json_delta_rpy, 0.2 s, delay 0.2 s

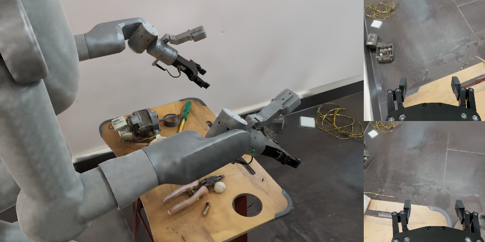R 556 -208 167, 79 11 -61, 13 -99 0, 69. L 558 229 142, 75 -19 -64, -32 -94 -9, 69. Camera 44 -714 795, 33 72 -62, 91 -42 0

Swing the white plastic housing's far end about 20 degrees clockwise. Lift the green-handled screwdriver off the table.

{"right": {"position": {"x": -14.2, "y": 15.2, "z": -4.0}, "rotation": {"roll": 0.9, "pitch": 2.2, "yaw": -1.1}}, "left": {"position": {"x": -5.8, "y": -1.5, "z": -3.6}, "rotation": {"roll": 3.8, "pitch": 1.7, "yaw": -6.6}}}
